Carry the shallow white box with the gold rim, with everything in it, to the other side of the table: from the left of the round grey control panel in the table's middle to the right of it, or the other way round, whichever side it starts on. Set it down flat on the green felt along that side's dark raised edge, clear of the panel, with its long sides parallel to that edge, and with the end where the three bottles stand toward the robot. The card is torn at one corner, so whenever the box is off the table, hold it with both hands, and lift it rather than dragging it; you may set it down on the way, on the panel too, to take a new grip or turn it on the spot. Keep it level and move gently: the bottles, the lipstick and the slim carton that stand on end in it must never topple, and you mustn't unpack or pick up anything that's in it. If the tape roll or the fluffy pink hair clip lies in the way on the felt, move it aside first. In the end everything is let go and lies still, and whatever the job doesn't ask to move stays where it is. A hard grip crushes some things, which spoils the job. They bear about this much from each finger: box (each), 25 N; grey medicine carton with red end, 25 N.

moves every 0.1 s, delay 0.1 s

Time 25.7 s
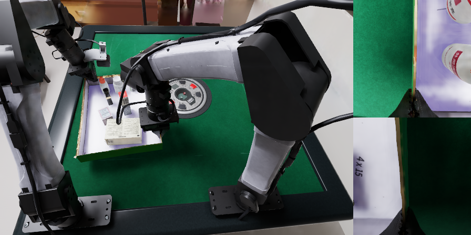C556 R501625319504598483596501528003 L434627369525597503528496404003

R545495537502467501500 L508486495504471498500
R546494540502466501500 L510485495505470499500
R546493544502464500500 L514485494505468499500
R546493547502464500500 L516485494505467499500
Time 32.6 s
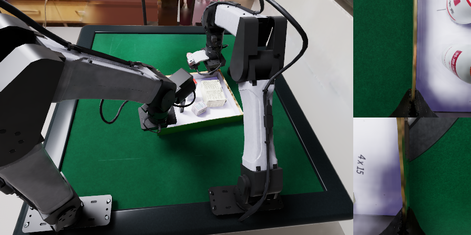C556 R547632393515599503474502596004 L492632329493596526597501525003

R497500499 L500502498
R497500499 L500501498
R498500499 L500501498
R498500499 L500501498
R498500499 L500501498
R498500499
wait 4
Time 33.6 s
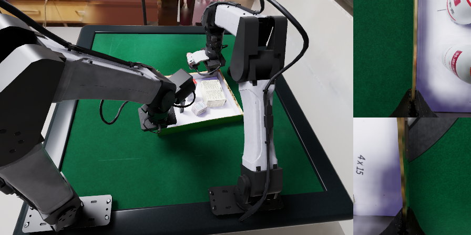C556 R547632393515599503474501596003 L492632328493596526597500525003

hold
R499499499499500501540 L499501499499500501523
R499499499499500501540 L499501499499500501523
R500498501500500500524 L499501499498501501513
R500498504 L500500498
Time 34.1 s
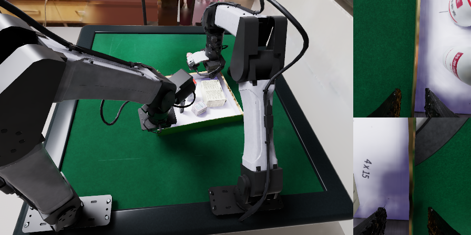C556 R546633392514599500474503596044 L492633329492596526596500528025

R501498505
R501498505
R501498505 L501498500
R501498505 L501498500
R501499504 L501498500
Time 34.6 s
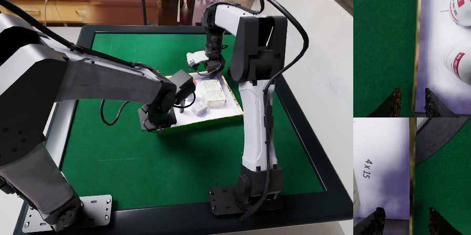C556 R546632392514599501474502596044 L492633329492596526596500527025

R501500502 L501498500
R501501501
R502501501
R502502501
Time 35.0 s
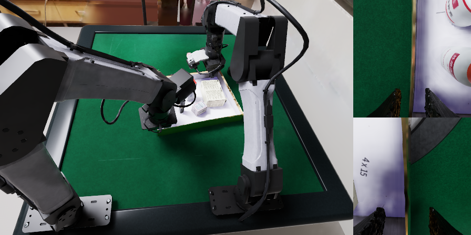C556 R546632393513599502474502596044 L492632329493596526597500526025

R501502500
R500502500
R500502500
R501502500
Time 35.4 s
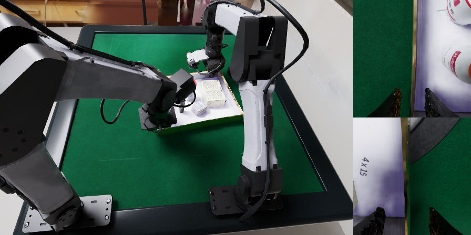C556 R546632393513599502474502596044 L492632328493597525597501526025

R501502500
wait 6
R501496498499500500500 L499496498
R501492495498500500500 L497492497499500502500
R501483494 L496483496
R501474494497501499500 L497474496499500502500
R501466494499502500500 L497467497499502501500
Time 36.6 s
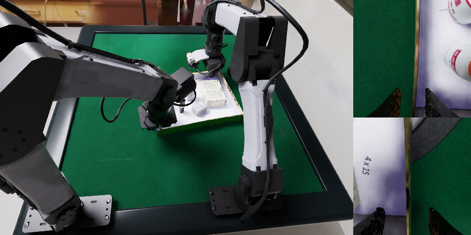C556 R546629393514599502474502596044 L492630328491597523597503526025

R501464493500504500500 L497461498500503500500
R501469485501510501500 L497460504501508498500
R500468481503517502500 L497462509501512497500
R499469474506526503500 L498470515500517496515
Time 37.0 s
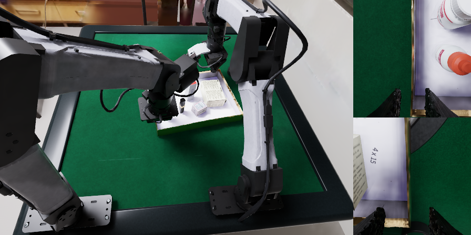C556 R546625390514599499481504598044 L492620331493597523598502520028

R498467469509533504500 L500477519499521496515
R496469466512541504500 L503482522499526496508
R493472467514546505500 L505484525499530495500
R489477464514553505500 L508489528500533495500
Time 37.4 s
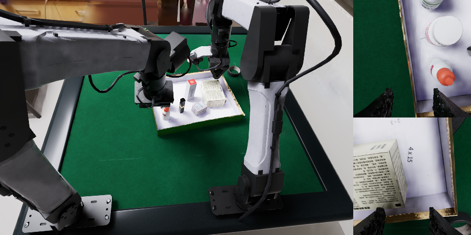C556 R548621377514599496512503599044 L491614339501597523600498503039

R486480462514557506500 L510494530499536495500
R483482460515562506500 L513497532500538495500
R482482460515566507500 L517496534501539494500
R480483461515570508500 L520495534503540493500
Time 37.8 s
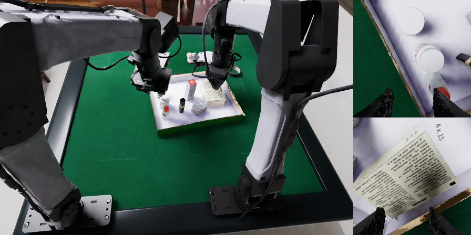C556 R546619361514599495561495579044 L492613350511597520596494472039

R479485461514573508500 L521495534504540492500
R478488462513575508500 L522497533505539491500
R477489463512576508500 L524499532506539491500
R477491466511576508500 L526501531507537491500
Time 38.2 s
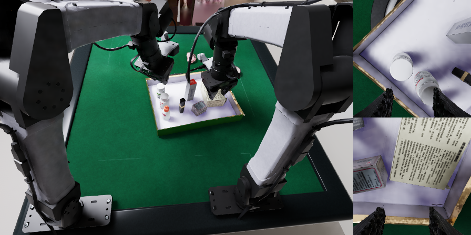C556 R542618347511599496597490523044 L496612363524595517580490441039

R477492468511575508500 L528502530507536491500
R477493472510573507500 L529503528508534491500
R476494474509571507500 L528503526508532491500
R477494479508568507500 L528504522507530492500
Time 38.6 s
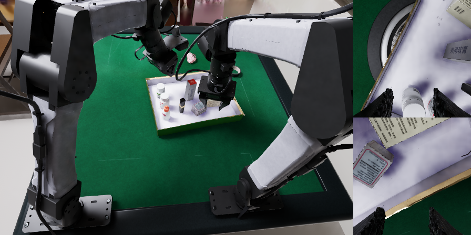C556 R536618337508600497590491458044 L503614375535592515558491419039

R478495480507565507500 L528505521507528492500
R480496484506558506500 L527506518507524492500
R480496487506553506500 L526508514506521493500
R482496491505544506500 L523507511505517493500
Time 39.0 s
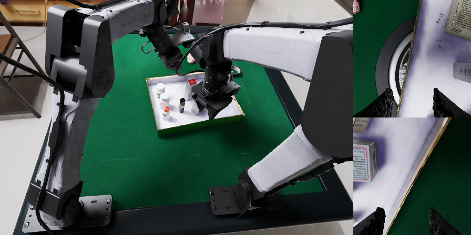C556 R531619331505600497551495414044 L510616383544589513536496407039

R484496493505537506500 L523506510504515494500
R487495496504526506500 L520506505503511495500
R489495497503518505500 L518505502502508495500
R491494498503511505500 L514505497500506496500
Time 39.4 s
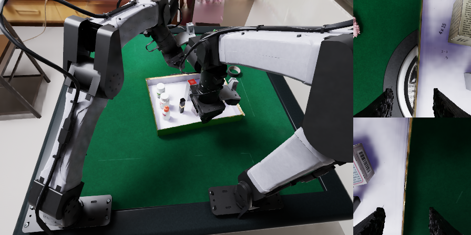C556 R529620331504600497529496404044 L513618387546588512528498404039

R493494498503507504500 L513503497500505496500
R493494498503504504500 L512502498500504496500
R494494498503503504500 L512502497499504496500
R494494498503502504500 L512502497499503496500
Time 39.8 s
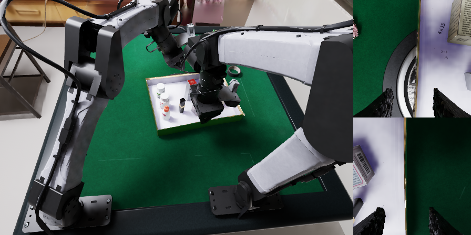C556 R528619331503600498526497403044 L513618387547587512527499404039

R495495498503502504500 L512502496499503497500
R497496499502501503500 L509503497499502497500
R498499499 L507502498
L506501499
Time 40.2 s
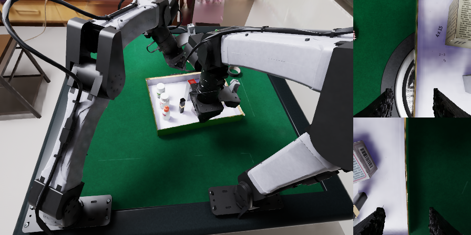C556 R527618331500600500524500403044 L514618386549586510526497404039

L504501500
L503501500
L502502501
L501502501
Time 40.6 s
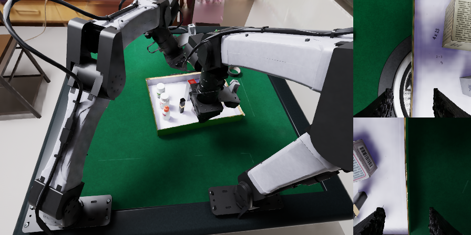C556 R527618331500600500524500403044 L515618386550586510525496403039

L500502501
L499502500
L499502499
L499502499
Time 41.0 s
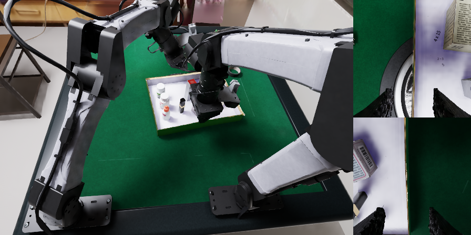C556 R527618331500600500524500403044 L516618386550586511525497403039

hold
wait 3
R498502501 L499501502501500500500
R496504503 L498502503502500500500
R495510504501500501500 L496507503
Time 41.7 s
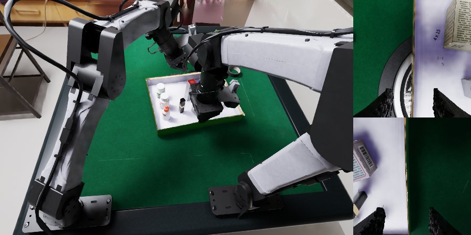C556 R527618331500600501525501403044 L515619386550586510525497403039

R494515505 L495510503
R496521504 L496510505504500499500
R496524505500500500500 L497509507505500499500
R498527504 L497507507505500499500
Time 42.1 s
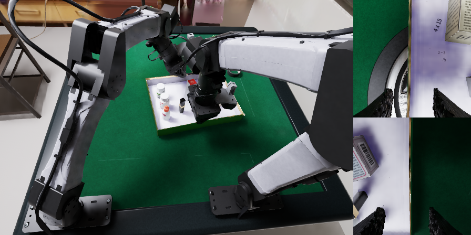C556 R526623331499600502526502403044 L515629384549587507525494403039

R498528503 L498503509506499498500
R498526503 L498504508505499499500
R498524502499501499500 L497504507504499499500
R499519501499501499495 L497499508504499499495
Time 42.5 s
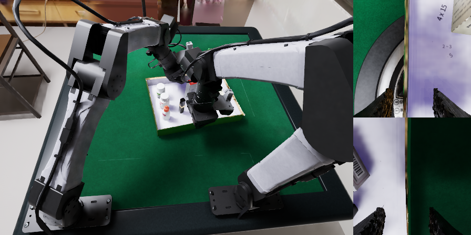C556 R526630331500600502526502403044 L515634384550586508525495403038

R500515500498501499495 L496499506503499500495
R501510500498501499491 L497497504502499500491
R501508500498501499491 L496496504502499500491
R501507500498501499491 L496495505502499500491
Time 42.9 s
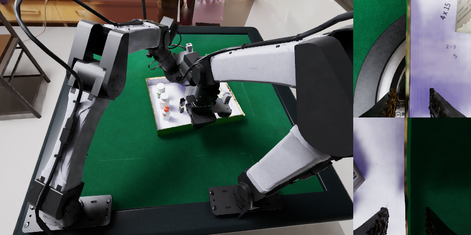C556 R526631331499600502526502403032 L515635384550586509525495403027

R501507499498501499491 L496494505502499500491
R502507499498501499491 L496493505502499500492
R502507499497501499491 L496493505502499500495
R502505499498501499495 L497494504
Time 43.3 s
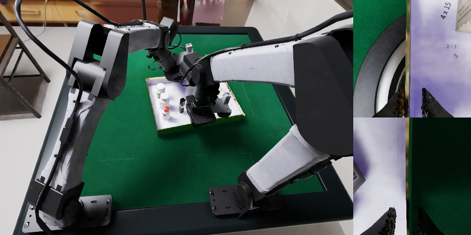C556 R526632331500600501526501403021 L515635384550586509525495403018

R501503500 L497494504
L498494503
L498494503
L498494503
L498494503
L498495503
L498495503
L498495502
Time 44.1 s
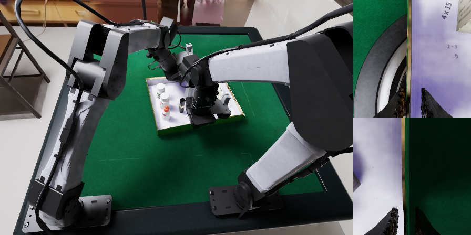C556 R526633331500600500526500403019 L515635385550586509525496403018

L499495502
L500495501
L501495501
L501495501
L501495501
